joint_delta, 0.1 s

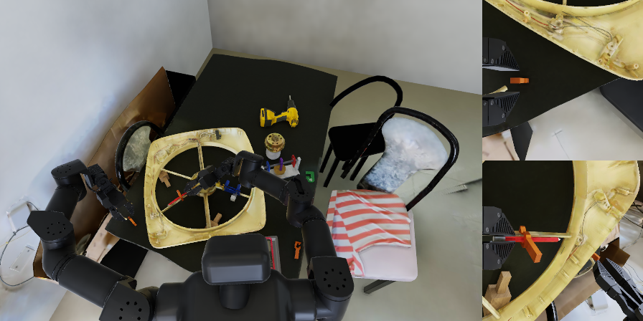R joints -73 -7 87 -51 -18 -19 53, 498 209 93, -9 73 -68, 68 54 49, 6. L joints -111 65 -130 -60 11 -56 -76, 398 465 89, -13 -12 -98, -67 74 0, 29. Camera -105 -22 1185, 57 -1 -82, -4 -100 -2

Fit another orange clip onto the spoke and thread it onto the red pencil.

R500500500500500500500494 L511498500501490500517501
